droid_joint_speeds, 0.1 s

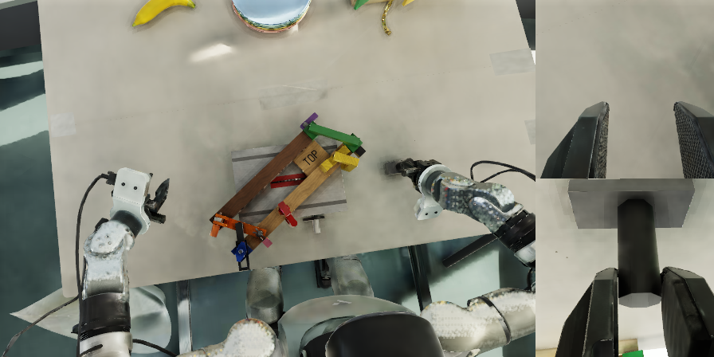R joints -70 -90 78 -14 -58 -30 26, 298 -219 65, 49 10 -86, -5 100 9, 18. L joints -49 116 -64 -4 -94 11 -30, 297 291 170, 70 -30 -65, -39 -92 0, 28. Camera 176 101 833, 16 -2 -99, -10 -99 0

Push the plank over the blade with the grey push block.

[0.07, 0.03, 0.03, 0.02, -0.07, 0.08, -0.04, 1.00, 0.00, 0.00, 0.00, 0.00, 0.00, 0.00, 0.00, 0.64]
